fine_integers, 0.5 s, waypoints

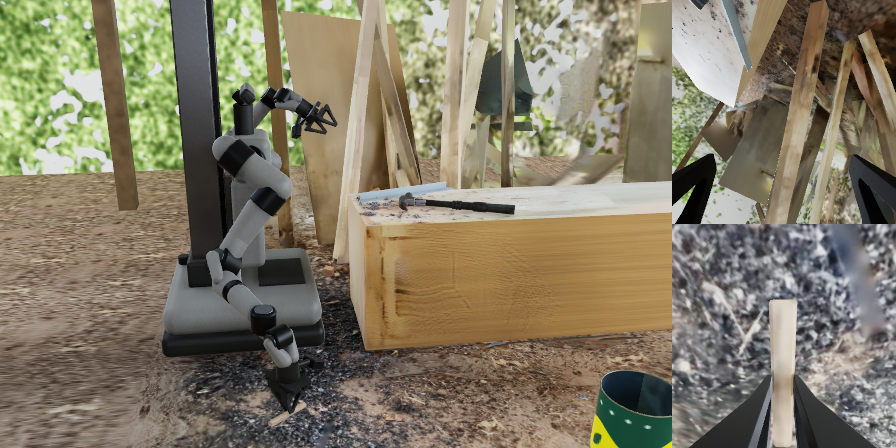R 67 -577 81, 0 0 -100, 63 -78 1, 14. L 278 251 622, 79 -5 -61, -30 84 -45, 89. Camera 10 -1809 1018, 13 93 -34, 99 -14 0
6722,-57668,8138,29556,10481,45,1372,27786,25055,62241,-6063,21632,-3631,8932

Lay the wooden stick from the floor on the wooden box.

20106,-54216,13348,25388,18048,513,0,27786,25055,62241,-6063,21632,-3631,8932
